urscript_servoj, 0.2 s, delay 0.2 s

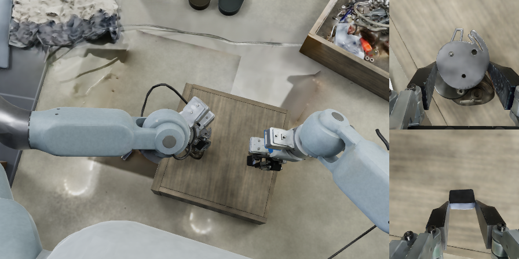R joints -18 46 -47 93 -1 -26 -58, 362 -90 153, -8 33 -94, 97 23 0, 30. L joints 19 -46 55 -111 -102 35 -56, 379 75 179, 30 -15 -94, -44 -90 0, 54. Camera 108 6 1182, 27 8 -96, 29 -96 0
servoj([-0.3145, 0.7995, -0.8192, 1.6315, -0.0131, -0.4496, -1.0107]) # right
rq_move(180) # right
servoj([0.3321, -0.7961, 0.9531, -1.9312, -1.7760, 0.6156, -0.9795]) # left
rq_move(120) # left

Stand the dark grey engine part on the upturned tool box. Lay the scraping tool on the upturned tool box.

servoj([-0.3221, 0.8472, -0.8067, 1.5682, -0.0424, -0.4171, -1.0292]) # right
rq_move(255) # right
servoj([0.2360, -0.8596, 1.0864, -1.8916, -1.7908, 0.5657, -0.9563]) # left
rq_move(223) # left
